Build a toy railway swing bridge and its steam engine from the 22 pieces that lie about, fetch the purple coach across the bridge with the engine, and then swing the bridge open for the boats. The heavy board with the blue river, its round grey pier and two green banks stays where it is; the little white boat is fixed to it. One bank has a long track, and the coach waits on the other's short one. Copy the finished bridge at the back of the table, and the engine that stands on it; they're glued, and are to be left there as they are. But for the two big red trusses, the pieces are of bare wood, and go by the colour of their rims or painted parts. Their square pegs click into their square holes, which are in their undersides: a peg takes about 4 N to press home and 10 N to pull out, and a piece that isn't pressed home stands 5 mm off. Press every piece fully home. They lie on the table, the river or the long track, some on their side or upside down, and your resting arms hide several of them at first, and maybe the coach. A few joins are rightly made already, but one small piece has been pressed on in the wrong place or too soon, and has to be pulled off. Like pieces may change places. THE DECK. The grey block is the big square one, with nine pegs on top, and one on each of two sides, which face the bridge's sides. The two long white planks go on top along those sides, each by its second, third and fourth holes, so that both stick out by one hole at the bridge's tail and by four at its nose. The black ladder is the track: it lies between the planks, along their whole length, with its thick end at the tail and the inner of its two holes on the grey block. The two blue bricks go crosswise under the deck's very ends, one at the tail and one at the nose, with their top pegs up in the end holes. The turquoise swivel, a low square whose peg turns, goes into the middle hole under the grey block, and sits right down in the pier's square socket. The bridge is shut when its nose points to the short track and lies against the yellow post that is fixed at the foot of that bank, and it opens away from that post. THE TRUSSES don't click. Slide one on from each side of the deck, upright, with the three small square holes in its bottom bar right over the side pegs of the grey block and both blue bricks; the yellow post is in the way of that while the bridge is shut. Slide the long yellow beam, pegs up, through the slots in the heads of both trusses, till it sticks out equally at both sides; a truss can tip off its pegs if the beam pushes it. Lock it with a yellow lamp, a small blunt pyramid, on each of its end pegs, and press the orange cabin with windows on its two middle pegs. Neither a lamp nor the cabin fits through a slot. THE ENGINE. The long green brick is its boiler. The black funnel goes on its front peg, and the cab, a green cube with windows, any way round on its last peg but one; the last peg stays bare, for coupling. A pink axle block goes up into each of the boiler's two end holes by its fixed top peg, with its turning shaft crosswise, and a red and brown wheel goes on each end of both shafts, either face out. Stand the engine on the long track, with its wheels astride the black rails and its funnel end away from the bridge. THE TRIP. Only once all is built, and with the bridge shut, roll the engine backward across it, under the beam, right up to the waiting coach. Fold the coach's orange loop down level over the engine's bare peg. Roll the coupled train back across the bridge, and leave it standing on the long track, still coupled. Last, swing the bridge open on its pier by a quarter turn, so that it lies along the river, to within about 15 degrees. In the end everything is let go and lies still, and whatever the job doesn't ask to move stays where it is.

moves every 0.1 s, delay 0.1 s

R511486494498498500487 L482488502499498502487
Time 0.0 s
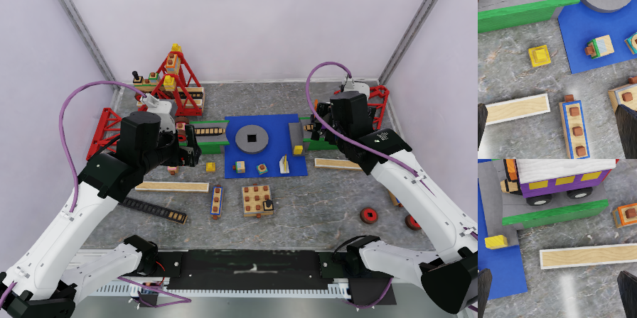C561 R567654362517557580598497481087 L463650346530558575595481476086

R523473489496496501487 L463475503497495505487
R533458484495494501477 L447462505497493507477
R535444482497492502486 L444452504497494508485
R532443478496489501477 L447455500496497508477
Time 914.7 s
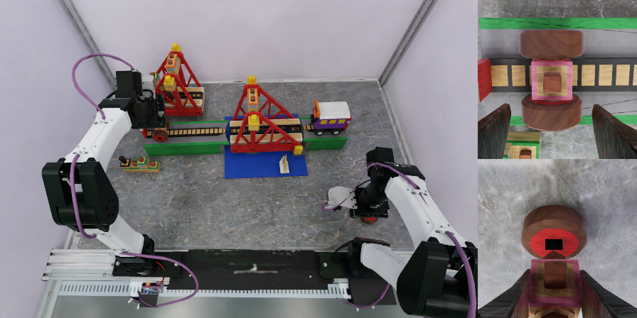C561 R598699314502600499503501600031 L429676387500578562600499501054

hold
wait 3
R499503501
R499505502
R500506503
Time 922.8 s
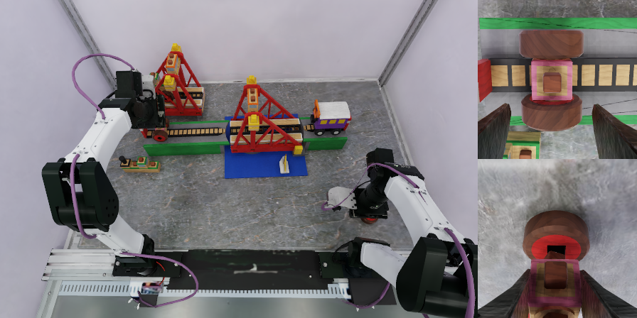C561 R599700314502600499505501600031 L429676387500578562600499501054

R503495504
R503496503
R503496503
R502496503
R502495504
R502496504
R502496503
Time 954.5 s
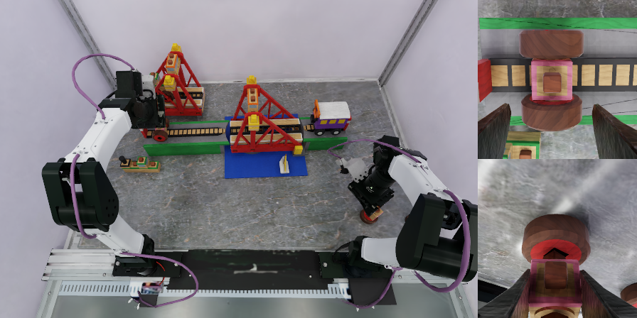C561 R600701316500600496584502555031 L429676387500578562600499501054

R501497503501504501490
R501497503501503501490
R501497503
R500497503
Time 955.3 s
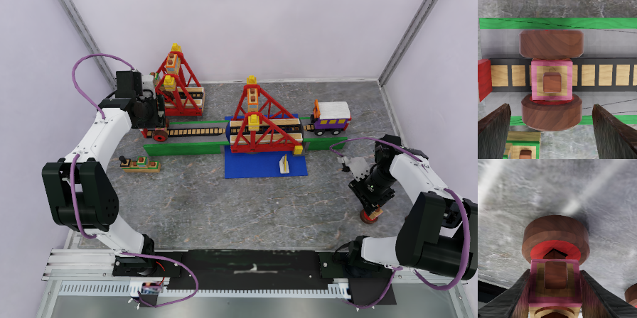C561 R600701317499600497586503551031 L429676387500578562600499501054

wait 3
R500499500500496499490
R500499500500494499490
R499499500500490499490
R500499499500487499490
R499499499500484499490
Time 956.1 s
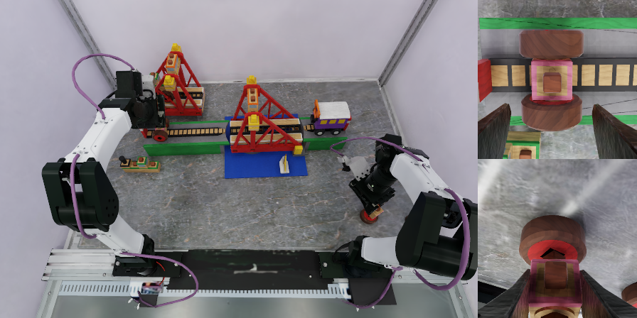C561 R600701317499600497585503553031 L429676387500578562600499501054

R499499498500483499490
R499499497500487499490
R499500496500490499490
R499501495499493499490
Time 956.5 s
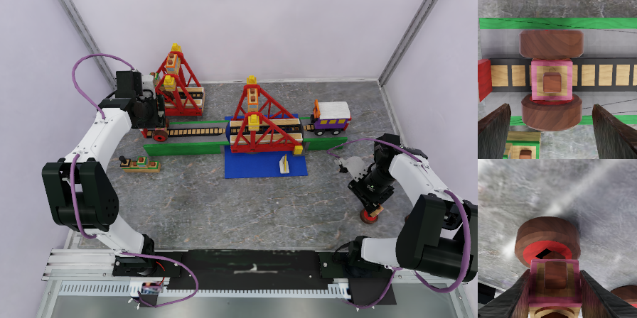C561 R600700318499600498579502562031 L429676387500578562600499501054

R499502495499495499490
R499502494498495499490
R499502494498496499490
R499502494499496500490
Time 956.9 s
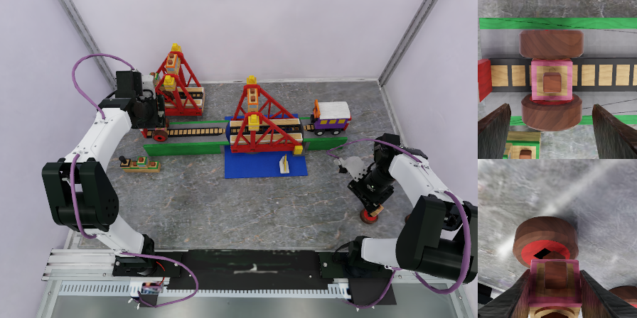C561 R600700318499600499577501564031 L429676387500578562600499501054

R499502494
R500501496
hold
hold
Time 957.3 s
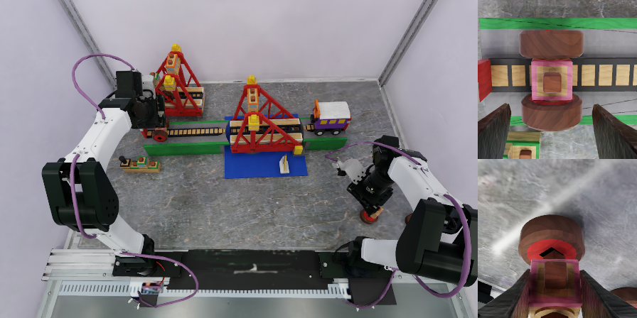C561 R599700317499600498575502566031 L429676387500578562600499501054

hold
R500501499
hold
R500501498
R500501498
hold
R499500499
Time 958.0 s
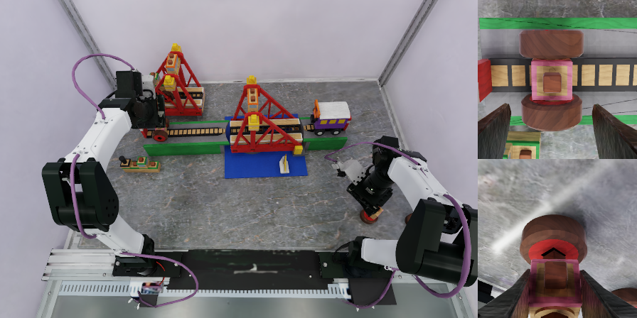C561 R599701317499600497575502566031 L429676387500578562600499501054

hold
hold
hold
hold
hold
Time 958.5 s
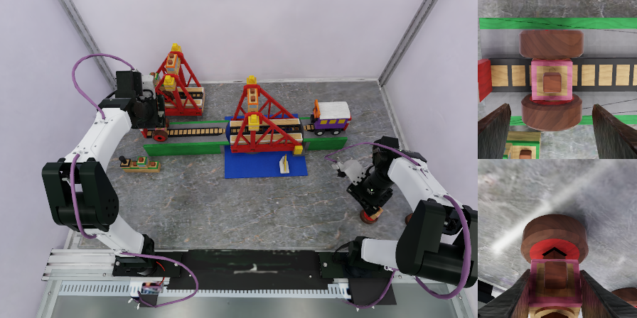C561 R599701316499600498575502566031 L429676387500578562600499501054

hold
R500500500499501500490
R500501500
hold
R500502501498501500490
R500502501
R500503501497500500490
R500502501
R500502502
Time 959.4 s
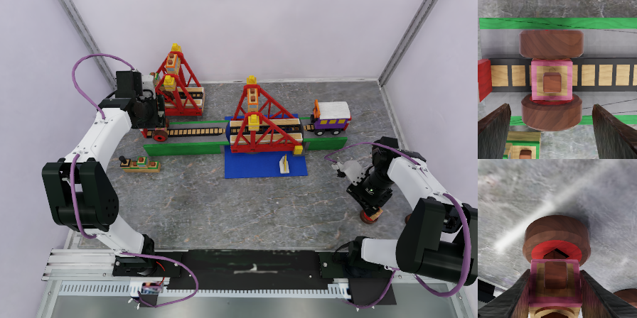C561 R599701316499600496575503566031 L429676387500578562600499501054

R500502502
R500503502
R500503502
R500503502
R500503502
R500503502
R499503502
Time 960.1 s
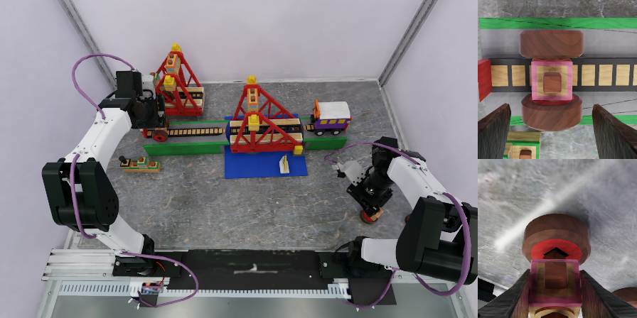C561 R599701316499600496575503566031 L429676387500578562600499501054

R499502501
R499502501
R499502501
R500502501
R500501501
R500499500501500501490
R500498500
R500498501
R500498502
R500498503
R499498504
R499498505
R499498505
R500498505
R500498505
R500498505
R499498505
R499498505
R500498504
R500499503
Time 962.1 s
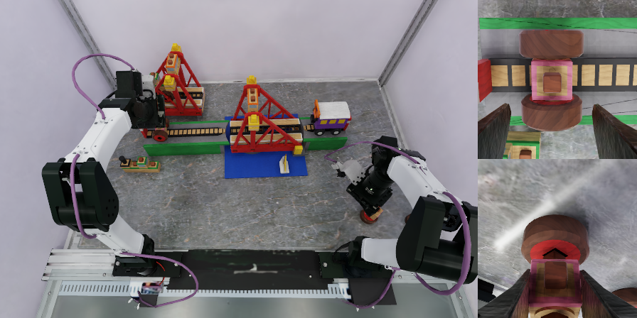C561 R599701317499600496575503566031 L429676387500578562600499501054

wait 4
R501501499
hold
R500502499
R500502499
R500502499
R500503498
R500503498
R500503498
R500503498
R500503498
R500503498
R500503497
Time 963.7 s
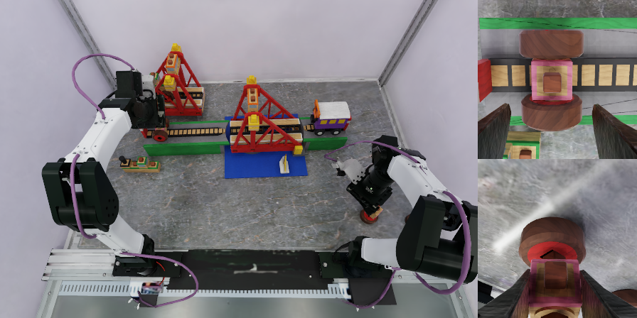C561 R599701317499600497575503566031 L429676387500578562600499501054

R500502498
R500502498
R500502498
R500502498
R500502498
R500502498
R499502498
R499502498
R499502498
R499502498
R499502498
R499502498
R499502498
R499502498
R499502498
R499502498
R499502498
R499502498
R499502498
R499502499
R499500498
R499498499
R499495499
R499492499
R499490499
R499488501
R499489501
R499490503
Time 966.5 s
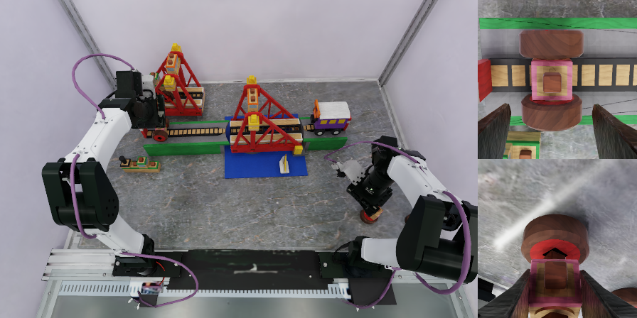C561 R599701316499600495575504566031 L429676387500578562600499501054

R500491505503501500490
R500492505503501500490
R500493505503501500490
R500494505503500500490
R500494505503500500490
R500494505503500500490
R500493505
R500493504
R500494504
R500494505503501499490
R500495505
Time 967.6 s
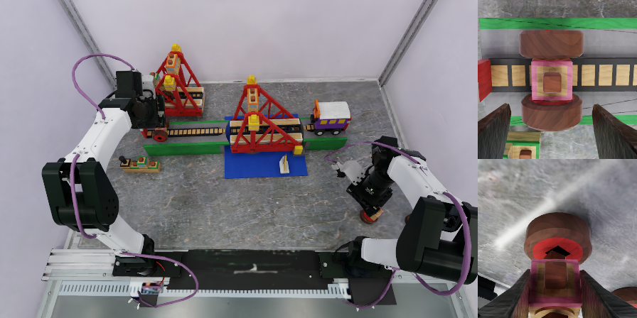C561 R599701316499600496575504567031 L429676387500578562600499501054

R500496504
R501498501
hold
hold
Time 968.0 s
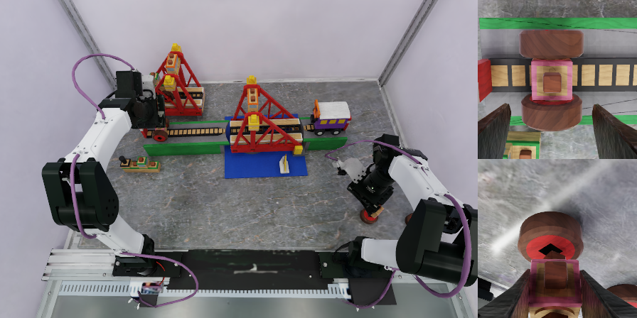C561 R599699317499600498575502567031 L429676387500578562600499501054

hold
hold
hold
R500500499500503500490
R500501500500505500490
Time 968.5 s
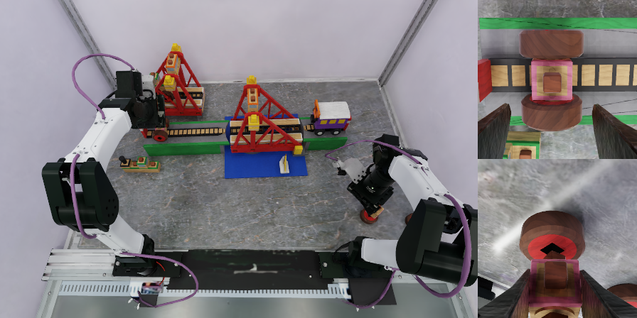C561 R599699317499600497575502566031 L429676387500578562600499501054

R501501500500507500490
R501502500500508500490
R501502500500509500490
R501502501500510500490
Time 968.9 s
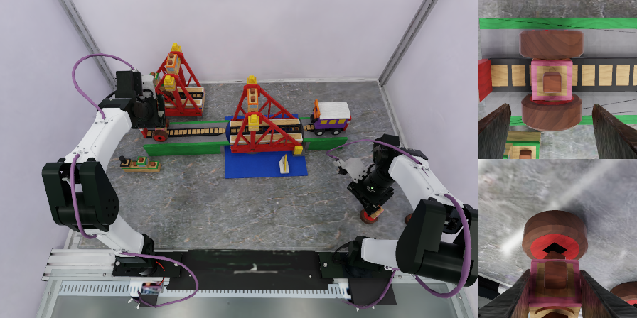C561 R599699317499600497579502562031 L429676387500578562600499501054

R501503501500510500490
R502503501500510500490
R502503501499507500490
R501503501499505501490
